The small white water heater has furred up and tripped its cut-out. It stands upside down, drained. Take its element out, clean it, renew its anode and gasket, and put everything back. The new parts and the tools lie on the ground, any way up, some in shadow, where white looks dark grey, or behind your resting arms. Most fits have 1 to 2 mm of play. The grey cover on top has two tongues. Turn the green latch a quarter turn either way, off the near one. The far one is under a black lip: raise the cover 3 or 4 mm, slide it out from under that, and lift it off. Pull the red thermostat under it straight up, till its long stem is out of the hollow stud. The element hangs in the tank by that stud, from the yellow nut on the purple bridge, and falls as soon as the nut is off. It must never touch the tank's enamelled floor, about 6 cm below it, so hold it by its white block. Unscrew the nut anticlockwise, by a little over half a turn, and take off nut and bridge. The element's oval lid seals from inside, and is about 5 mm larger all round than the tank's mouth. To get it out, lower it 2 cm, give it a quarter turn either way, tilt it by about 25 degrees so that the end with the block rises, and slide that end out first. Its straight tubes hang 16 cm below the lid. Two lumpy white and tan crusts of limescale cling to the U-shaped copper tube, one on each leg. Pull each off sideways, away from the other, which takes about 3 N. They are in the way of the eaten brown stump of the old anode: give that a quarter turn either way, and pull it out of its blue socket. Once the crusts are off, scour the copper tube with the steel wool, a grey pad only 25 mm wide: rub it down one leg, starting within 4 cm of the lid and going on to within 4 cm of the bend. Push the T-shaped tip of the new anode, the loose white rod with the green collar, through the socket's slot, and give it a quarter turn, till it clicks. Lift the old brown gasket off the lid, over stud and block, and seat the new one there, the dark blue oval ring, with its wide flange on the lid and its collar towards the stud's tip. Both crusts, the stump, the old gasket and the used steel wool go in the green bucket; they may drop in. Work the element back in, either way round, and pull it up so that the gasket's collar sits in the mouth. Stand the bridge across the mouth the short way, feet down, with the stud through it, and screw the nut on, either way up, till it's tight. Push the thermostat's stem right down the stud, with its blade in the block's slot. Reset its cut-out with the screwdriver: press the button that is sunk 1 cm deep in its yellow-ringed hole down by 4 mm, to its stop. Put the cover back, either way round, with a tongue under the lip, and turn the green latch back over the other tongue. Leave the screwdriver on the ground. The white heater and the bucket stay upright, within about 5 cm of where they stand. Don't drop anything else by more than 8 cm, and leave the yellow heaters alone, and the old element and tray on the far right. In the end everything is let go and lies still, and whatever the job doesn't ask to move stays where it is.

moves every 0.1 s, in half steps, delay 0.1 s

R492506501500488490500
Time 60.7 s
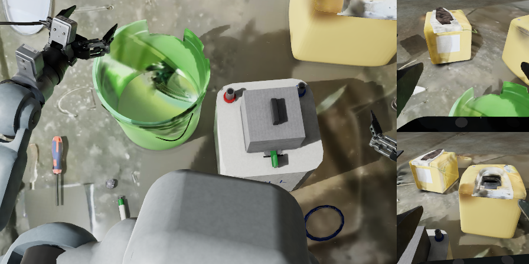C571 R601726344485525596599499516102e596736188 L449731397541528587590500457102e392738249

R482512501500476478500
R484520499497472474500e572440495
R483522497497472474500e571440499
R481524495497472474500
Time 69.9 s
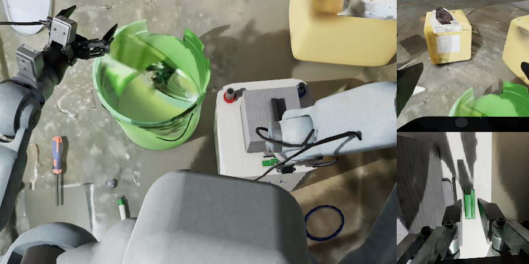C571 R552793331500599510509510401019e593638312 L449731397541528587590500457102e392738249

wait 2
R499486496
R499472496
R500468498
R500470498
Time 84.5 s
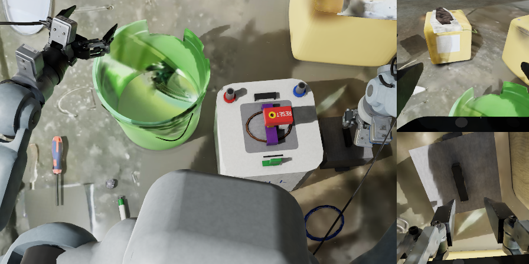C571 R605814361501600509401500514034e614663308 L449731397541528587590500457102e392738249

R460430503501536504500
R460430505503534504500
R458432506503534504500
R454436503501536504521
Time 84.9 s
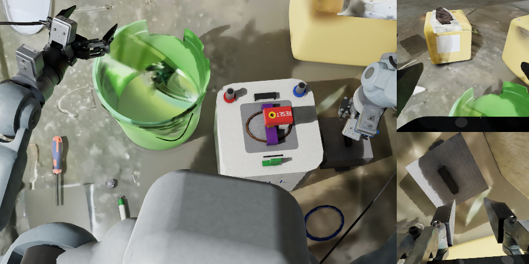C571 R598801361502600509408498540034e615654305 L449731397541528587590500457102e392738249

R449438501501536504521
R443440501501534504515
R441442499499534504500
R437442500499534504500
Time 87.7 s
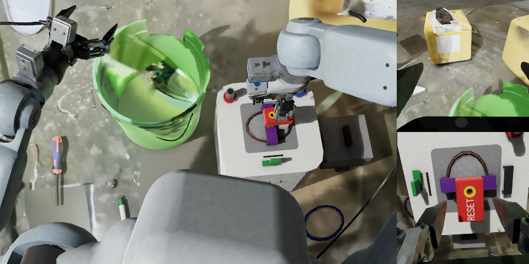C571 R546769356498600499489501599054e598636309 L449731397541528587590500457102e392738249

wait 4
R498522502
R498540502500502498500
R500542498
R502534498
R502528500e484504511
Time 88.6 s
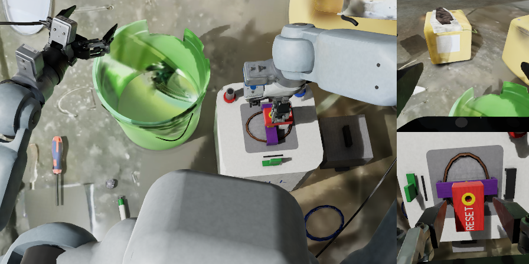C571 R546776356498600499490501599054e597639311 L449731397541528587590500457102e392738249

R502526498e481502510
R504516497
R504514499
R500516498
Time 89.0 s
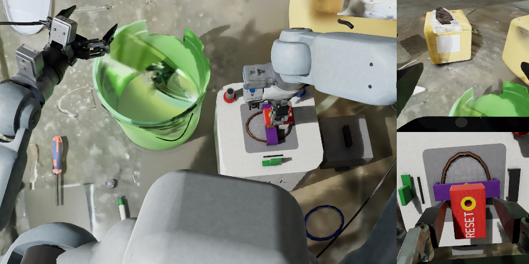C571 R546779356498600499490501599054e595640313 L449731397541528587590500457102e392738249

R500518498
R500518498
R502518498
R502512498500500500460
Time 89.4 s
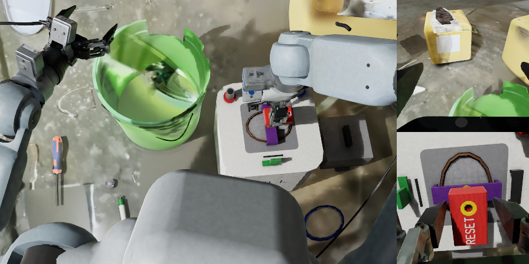C571 R546782356498600499490501600054e594642314 L449731397541528587590500457102e392738249

R502504498500500500460
R502502500500500500460e494494501
R502502500500500500461e494494501
R502502498500498500461
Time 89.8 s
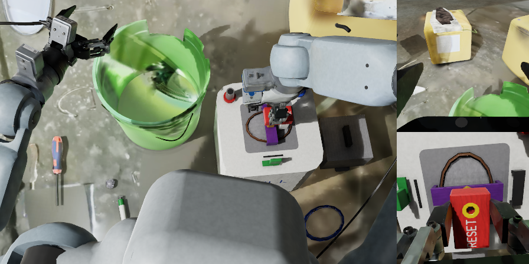C571 R546783356498600499490501600040e594642314 L449731397541528587590500457102e392738249

R502502500500500500461
R502502500
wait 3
R502488498
R502474498
R500456500
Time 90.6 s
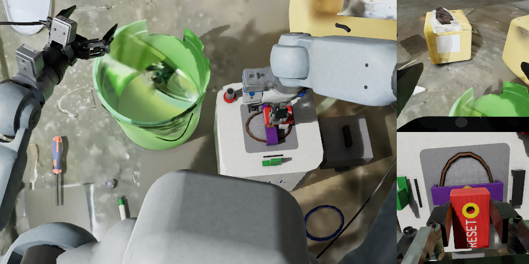C571 R546781356498600499490501599040e594640313 L449731397541528587590500457102e392738249

R498448500
R498430500
R498414500
R498406502
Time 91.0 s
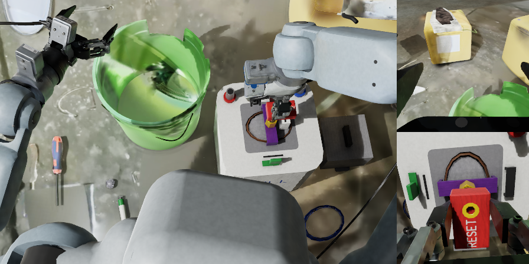C571 R546768356498600499490501600040e595633308 L449731397541528587590500457102e392738249

R498406502
R505420495503502507490
R512434490505506515490
R525458473505510526490
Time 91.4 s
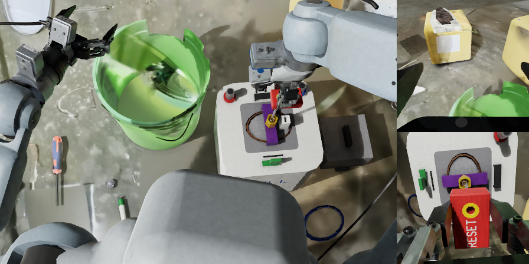C571 R547753356493600501492499600040e601626297 L449731397541528587590500457102e392738249

R534474465508514533490e599502410
R539484458509516537490e607516398
R539484456509514535490
R537484458509514535490
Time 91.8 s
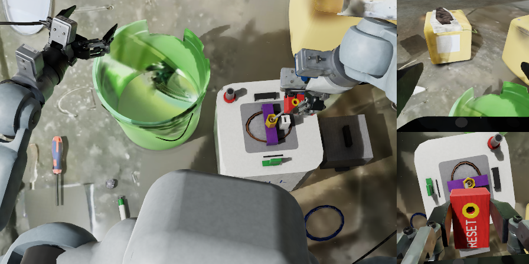C571 R555748349470595509504491600040e620629279 L449731397541528587590500457102e392738249

R535484461509514537490
R536484463509514537490
R536482463509516537490
R534480463509516537490
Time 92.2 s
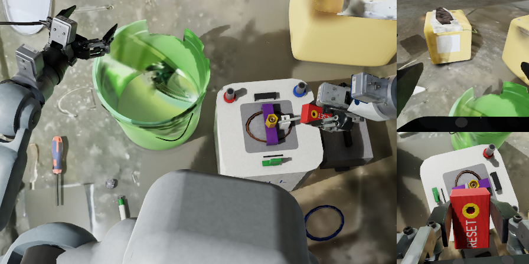C571 R563745343449583520517487598040e637644254 L449731397541528587590500457102e392738249

R532480463509514537490
R531480468509514537490
R525480473511514537490e493824355
R510480490509510525490e475756411
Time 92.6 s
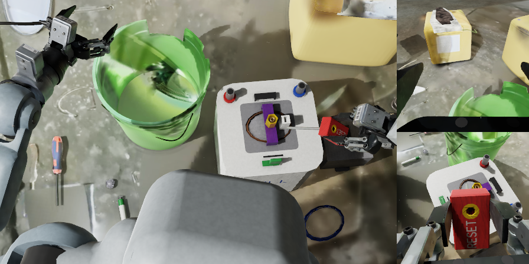C571 R569743336433569529529488595040e645666231 L449731397541528587590500457102e392738249

R521482490511512528490e452766407
R522486486512516541490e431802393
R517506513513520548490e428814412
R514524540514522552490e426830431
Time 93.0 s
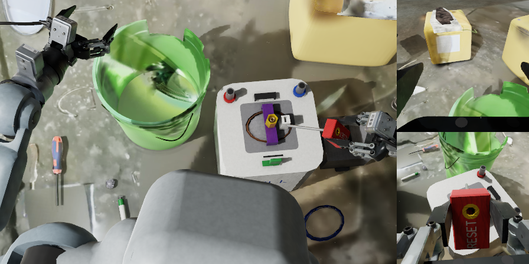C571 R571741335428561534534488593040e645671225 L449731397541528587590500457102e392738249

R499540561513520546490e429838458
R484552576512516541490e425844482
R476558586510512533490e415852494
R483552558504508522490e407842473
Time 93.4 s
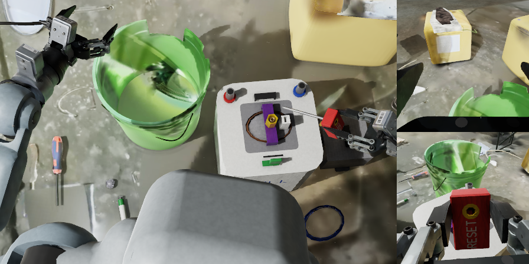C571 R570747345420541544544491589040e645682229 L449731397541528587590500457102e392738249

R485544560504510520490e391844462
R487550570504514522490e378842468
R498552584505520526490e367820474
R532546573501528524490e378740470
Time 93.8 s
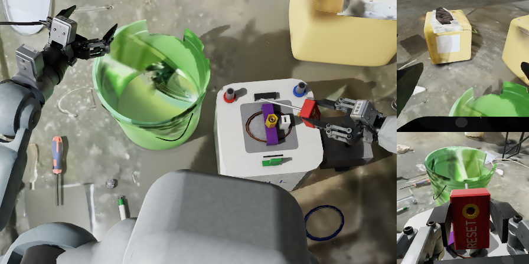C571 R559752353416534541540490591040e639708234 L449731397541528587590500457102e392738249

R539552568498528523490e405652492
R508540562501516518490
R483532562505508513490
R484522544504504509490
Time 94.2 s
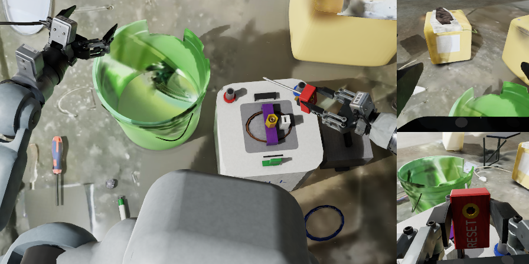C571 R563762366418523553554497584040e624736236 L449731397541528587590500457102e392738249

R486524543504504509490
R482528554504504511490
R475538560503504514490
R483526542502504510490
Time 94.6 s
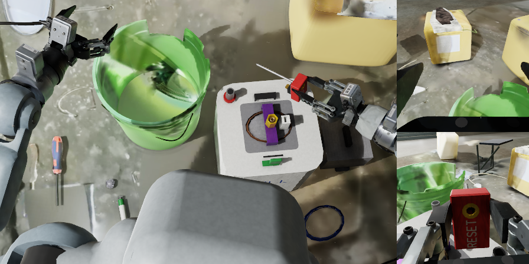C571 R559768376419516556556499583040e617743243 L449731397541528587590500457102e392738249

R489532537504504509490
R487544541504504509490
R483552540502502510490
R490548522
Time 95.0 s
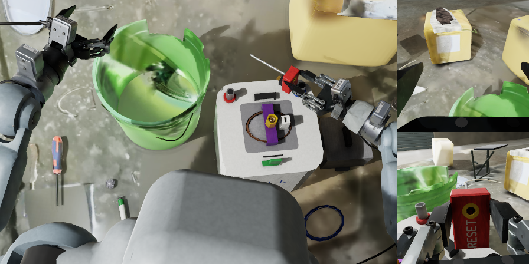C571 R556777383419509558558501581040e610748250 L449731397541528587590500457102e392738249

R500548510
R500540502
R498528502
R496508503500500500516
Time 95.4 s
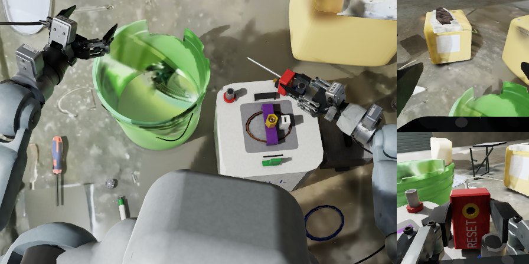C571 R557785384419509558559501581040e607750254 L449731397541528587590500457102e392738249

R496500501500500500516
R496500501500500500514
R496500499500498500505
hold
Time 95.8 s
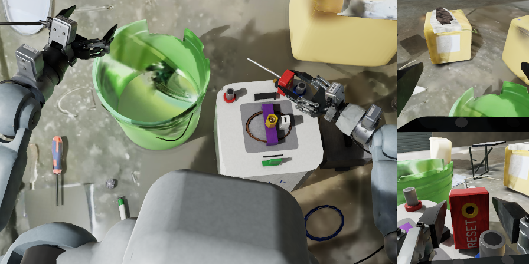C571 R557785384420509559559501581054e606750255 L449731397541528587590500457102e392738249

hold
hold
R498478500
R498458500
R500448500
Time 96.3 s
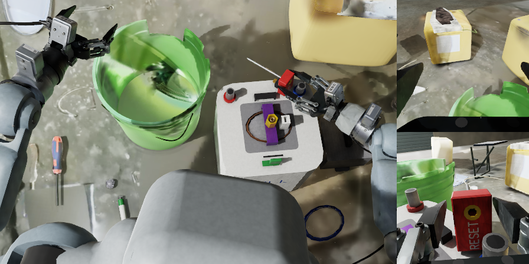C571 R556782384419509558558502581054e607750254 L449731397541528587590500457102e392738249

R502456500
R500476498
R502490500
hold
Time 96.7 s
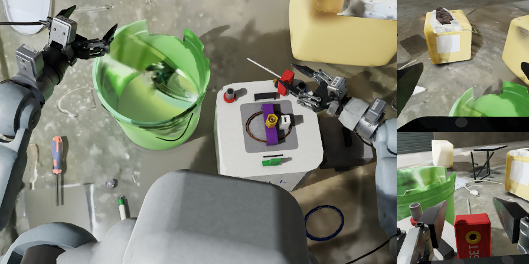C571 R556776384419509558558501581054e609749253 L449731397541528587590500457102e392738249

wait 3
R504478491500488492500 L529512501501514506500
R505456483499476482500 L555524500502526512500
R513456481499472476500 L565536498501532516500e442434539
R512472477498472478500 L564540494499532516500e441426546
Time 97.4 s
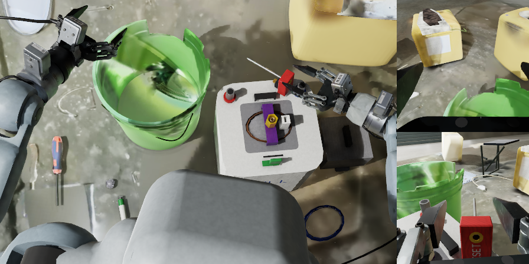C571 R558771381414518547547497588054e614744256 L458734396552530580583507444102e387733253

R507494482497482486500 L540530495498520511500
R513504483497484484488 L541528492498520511500
R516518468494478479488 L555532490499530514500
R517510483497484484491 L540522495500522510500e479462541
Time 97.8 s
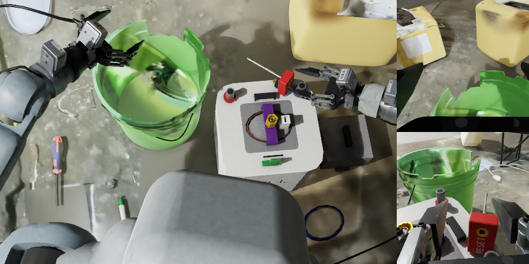C571 R559772375410531532533495594045e619738261 L469740394563536569570513429102e381724261

R515510481497484484500e531460523 L538524495500520510500e483466542
R516520464494476479500e535450526 L555530488499528514500
R516514475497482482500 L539522493498520513500
R516514477497482482500 L539518493500520512500
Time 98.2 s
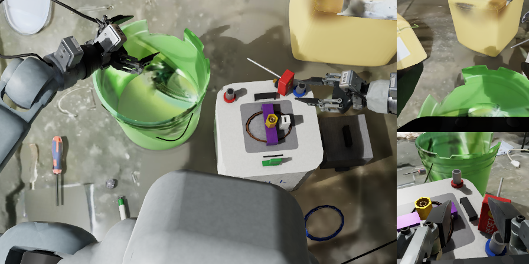C571 R562774371411541521520494598043e624731265 L477745392570541559557518420102e379719270

R519522460494476477500 L554526486499528516500
R516510477497486484500e524460518 L537516493498520511500
R512512479497484486500e523456522 L538514495500520510460
R515530463494474477500 L552526486499528516460
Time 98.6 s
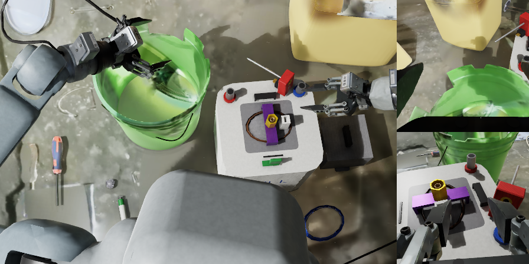C571 R565777365414551510509496600043e627726269 L484749390574548548543522412097e380719278

R508532466493472475500 L567528479497532517460
R497528472494474479500 L566524481499532516466
R489518486498484488500e506468529 L563526480499534518477
R495506497499494496500e511468516 L563526480499534518488
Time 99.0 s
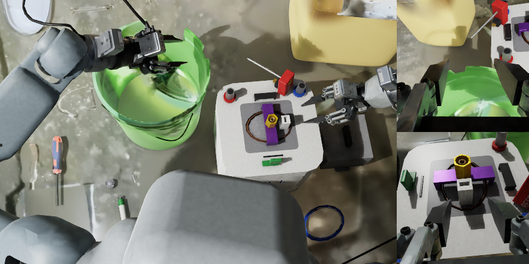C571 R565783358423563492490500600043e628721275 L498756384576559527516524404041e387721291

R506502497 L563526480499532518500
R504502499 L563526476499532518500
L560526474497534519500
Re512470508 L560524474497534519500
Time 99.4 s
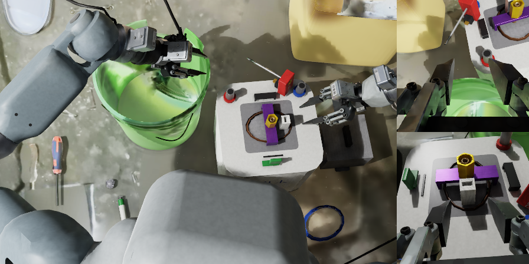C571 R566783358423564491490501599043e629717276 L510762378571569509489524403038e397722305

Re514464510 L559524477499534518500
R508504499 L556524475499534518500
L555524477500532520500
L553522478500532520500e562462570
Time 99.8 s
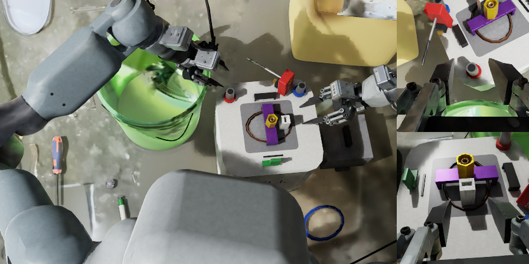C571 R566783358424564491490501599043e631713277 L521767372561579492463519409038e409720318

Re507476507 L554520475500532520500e564454569
Re510472508 L549524479502532522500
R506502499 L552524476502534522500
L550524474500532522500e584452555
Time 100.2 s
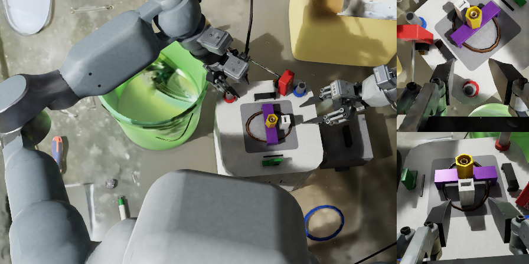C571 R566783358423564492490501599043e632710278 L532771366546586479440513421038e422713330

L530514488501518514500e548448540
Re505482507 L521514492502514512500
Re505478507 L521516490501516514500
R504502499 L531514480500518512500e556460528
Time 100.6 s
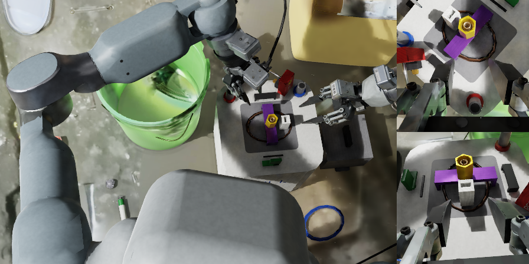C571 R566783358423564492490501599043e632708279 L539774362534590474429506430038e434706337

L523508492502512510500e539452523
L510508498504510509500
Re503482506 L513508495501510508500
Re503480507 L511508494501508506500e529464513
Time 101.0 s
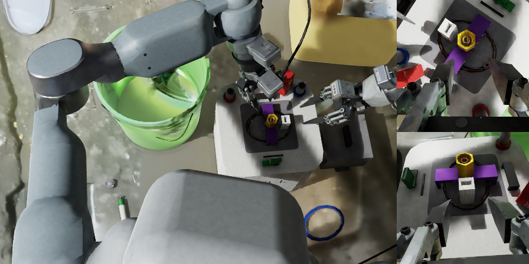C571 R565783358423563492490501600043e633707280 L543776360526592472423502436038e442700341

R504502497 L511506496501508506500e527456513
L504504501503508507500
L509504496501508506500
L507504497501506504500
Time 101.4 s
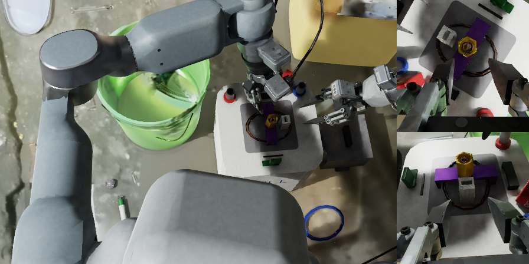C571 R566783358424564492490501599043e633704280 L545777359522593471420500440038e447694343

Re501486506 L504502499e516470507
Re501486506 Le507470505
L495500507
hold
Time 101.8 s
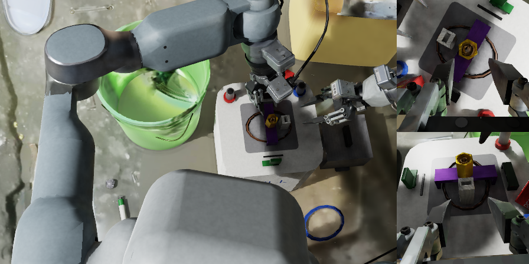C571 R566783358424564492490501599043e633703281 L545777359520594471419499441038e449692344

hold
hold
R481516497 L507518495500496502500
R467530496 L513534492500492502500
R466530490 L510534488500492500500
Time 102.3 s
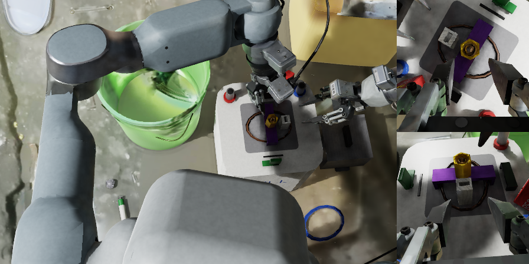C571 R564785359424564493491500600043e633704281 L547780358521594472421500439038e450692344

R468526490 L504532489e504498501
R475522495 L502526491e509490502
R474522493 L499524496
R483514495e498496509 L502512498
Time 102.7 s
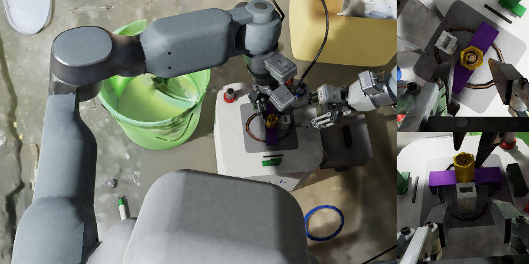C571 R559789358423564492490500600043e632705282 L548785357522594473422500437038e451693344

R487512494e498492509 L502512498
R487510496 L501514496
R483510497 L501516494
R483510497 L503516493e508494500
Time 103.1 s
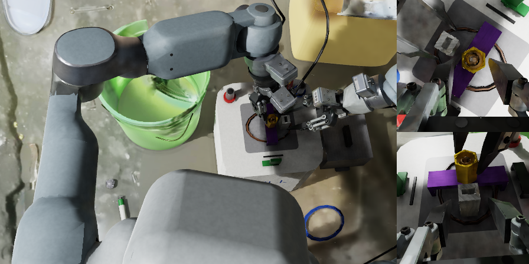C571 R557791357423564492490501600043e631705283 L549787356522594473422500437038e452693344

R485512497 L503516493e509492502
R487512496 L498512498
R491508496500498498460 L498504502500500502462
R495506497500500498460 L500502500500500500462
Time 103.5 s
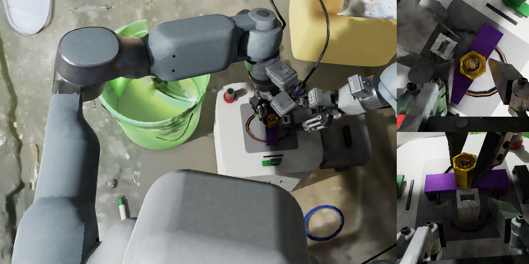C571 R555793357424564492490500599032e631706284 L549789356521594473422499437027e452692344

R496504499500500500468 L500500500500500500474
R498502500500500500479 L500500500500500500476
R498502500500500500479 L500500500500500500476
R498502500500500500479 L500500500500500500476
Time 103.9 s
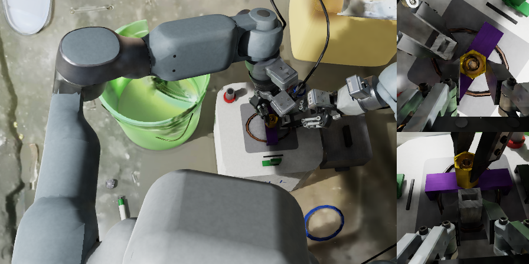C571 R555793357424564492490501599022e631706284 L549789356521594472422499437025e452693344

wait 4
L502500500500484500490
L502500500500468500490
L502498500500462498490
L502498500500460498490
L502498498500462498490
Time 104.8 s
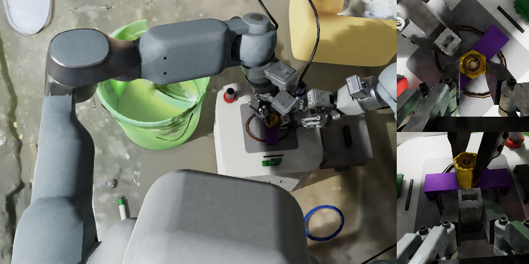C571 R554793357424564492490500600022e631706284 L549789356527594479441499419025e447694343

L501498496500462500490
L503498495500462500490
L503498495500462498490
L504498497500462498490
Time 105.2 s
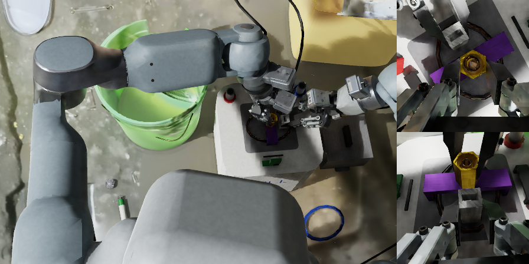C571 R555793357424564492490501600022e631706284 L549789356533594487467498405025e442693342

L500498498502466500490
L496500499505466503490e523396512
L498498498504466501490e523420506
L498498498504466501490
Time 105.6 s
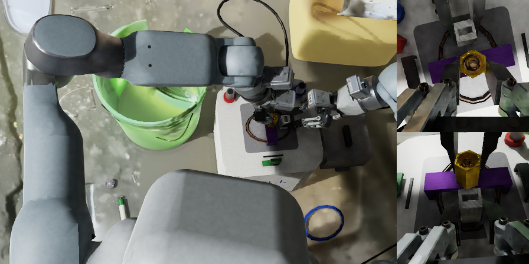C571 R555793357424565492490501599022e631706284 L549789357535594497495499400025e443680344

L500498498502464502490
L502496498500464500490e508484500
L500496498500464500490e506490501
L502496500502464500490
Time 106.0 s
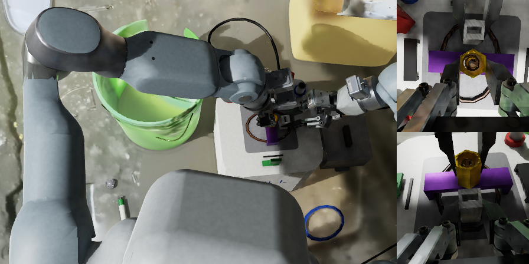C571 R555793357424564492490501600022e631706284 L549789357534594506520499402025e444675344

L504496499502464500490
L504498497502464498490
L504498497500462498490e521484502
L504496497500462498490e529478503
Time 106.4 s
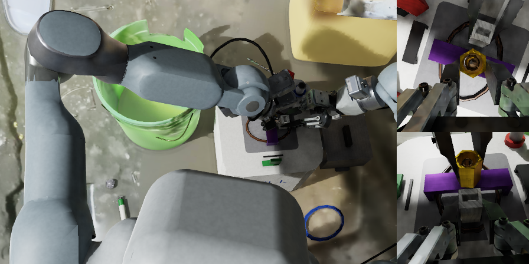C571 R554794357424565492490501599022e631706284 L549789357531594516550499413025e446677345

L502494502502464502490
L504496501502464500490
L504498501502464498490
L504496501502462498490
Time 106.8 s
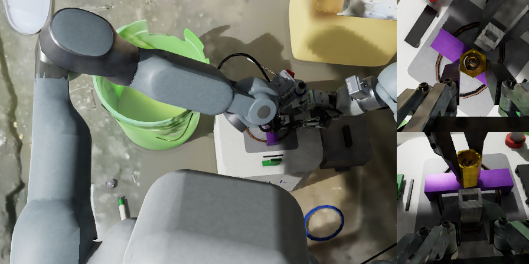C571 R554793357424564492490501599022e631706284 L549789357525594524569500427025e450676345

L504496499500462500490
L504498501500462500490e510554498
L504498501500462498490e506564497
L506496501499460496490
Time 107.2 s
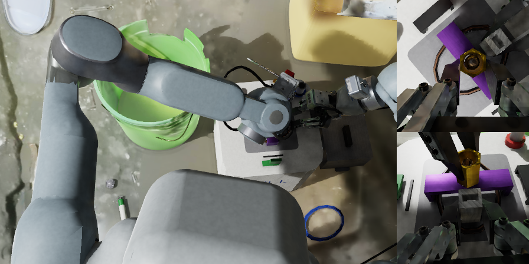C571 R554793357424564492490501599022e631706284 L549789357517594531588500452025e454683345

L504498501500460498490
L504498501500462500490
L504498501500462498490e523540494
L504498501502460498490e523542492
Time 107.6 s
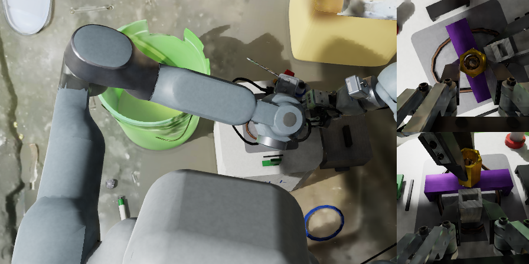C571 R554793357424564492490501599022e631706284 L548788357507594535598500479025e458690344

L504498501500460498490
L504498501500462500490
L505498503500462500490
L504498501500478498514
